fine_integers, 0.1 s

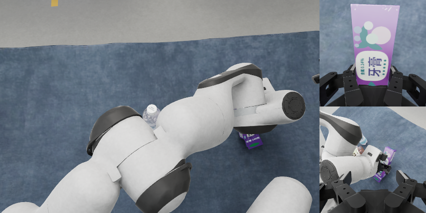R 359 -459 384, 14 63 -76, 76 -56 -33, 85. L 407 -336 81, 41 11 -90, 23 -97 -1, 51. Camera -117 4 1195, 46 -5 -89, -12 -99 0
35905,-45927,38354,-23092,-10002,-5375,8492,40656,-33603,8063,-29897,-3506,-6696,5099

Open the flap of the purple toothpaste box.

35905,-45927,38354,-23093,-10002,-5375,8492,40368,-33555,9155,-29049,-3569,-9129,5092
